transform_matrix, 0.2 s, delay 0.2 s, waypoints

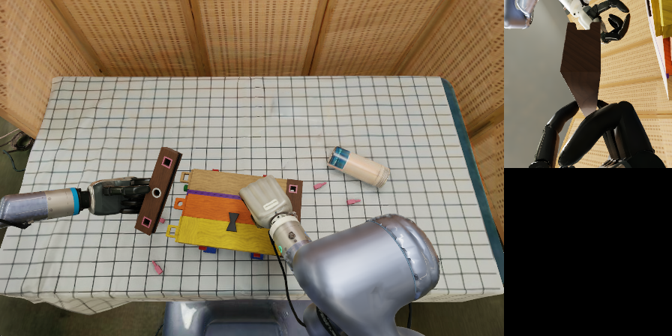R 362 -25 184, -20 45 -87, 90 43 1, 4, tips -18 102 100, -39 111 130, -40 85 90, -52 87 72, -66 87 59. L 400 190 245, 24 -88 42, 46 -27 -84, 23, tips 15 97 108, 39 118 135, 33 85 81, 45 87 64, 61 89 53. Camera 204 -32 850, 37 1 -93, 1 -100 -1
right matrix: -0.381 0.903 -0.200 0.362 0.784 0.430 0.448 -0.025 0.490 0.014 -0.871 0.184; gripper: 0.004; thumb: -0.018 0.102 0.100; index: -0.039 0.111 0.130; middle: -0.040 0.085 0.090; ring: -0.052 0.087 0.072; little: -0.066 0.087 0.059
left matrix: -0.854 0.460 0.243 0.400 -0.397 -0.273 -0.876 0.190 -0.336 -0.845 0.416 0.245; gripper: 0.023; thumb: 0.015 0.097 0.108; index: 0.039 0.118 0.135; middle: 0.033 0.085 0.081; ring: 0.045 0.087 0.064; little: 0.061 0.089 0.053

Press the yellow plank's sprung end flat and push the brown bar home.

right matrix: -0.389 0.899 -0.203 0.357 0.782 0.439 0.443 0.004 0.487 0.014 -0.873 0.182; gripper: 0.005
left matrix: -0.870 0.390 0.300 0.400 -0.414 -0.251 -0.875 0.192 -0.266 -0.886 0.380 0.230; gripper: 0.004; index: 0.039 0.117 0.135
